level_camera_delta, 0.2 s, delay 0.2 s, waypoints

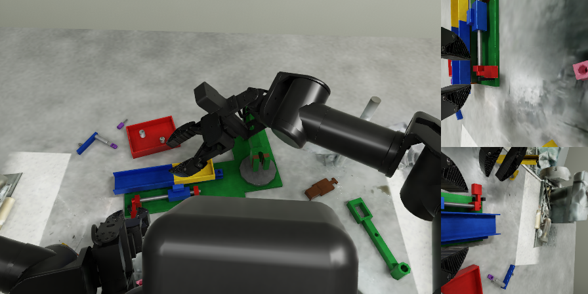R -114 687 464, -81 56 -15, -17 1 99, 73. L -204 736 340, -13 72 68, -98 0 -18, 34. Camera 833, 0 81 59, 100 0 0

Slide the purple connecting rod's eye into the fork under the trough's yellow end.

R519501483503500484501 L500500500499501500502
